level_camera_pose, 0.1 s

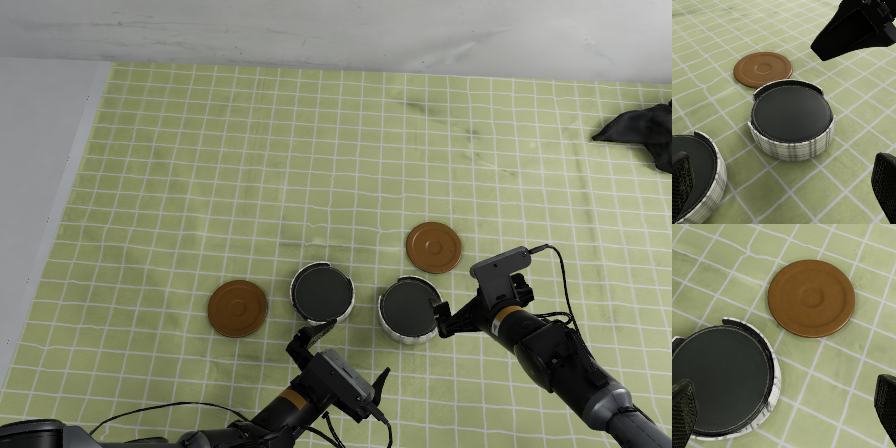R 211 807 261, -23 77 59, 93 0 37, 99. L 38 800 167, 61 45 65, 72 2 -69, 99. Camera 931, 1 90 43, 100 -1 0
R553702315477577559593500537099 L510700292561545565572502431099

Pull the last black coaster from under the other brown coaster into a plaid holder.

done
